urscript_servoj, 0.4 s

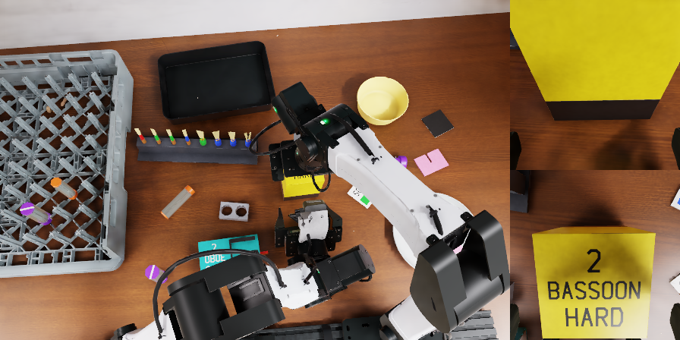R joints 27 98 79 -60 5 25, 325 -102 136, 21 1 -98, 5 -100 0, 94. L joints -73 125 62 3 -64 -57, 260 -100 28, 91 5 -40, 5 -100 0, 94. Camera 21 11 915, 36 -2 -93, -8 -100 -1
servoj([0.4711, 1.7149, 1.3839, -1.0456, 0.0952, 0.4307]) # right
rq_move(0) # right
servoj([-1.2731, 2.1835, 1.0775, 0.0490, -1.1156, -1.0032]) # left
rq_move(0) # left

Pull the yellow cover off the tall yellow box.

servoj([0.4667, 1.7277, 1.3476, -0.9951, 0.0927, 0.4174]) # right
servoj([-1.2494, 2.2035, 1.1204, 0.0923, -1.1062, -0.9503]) # left
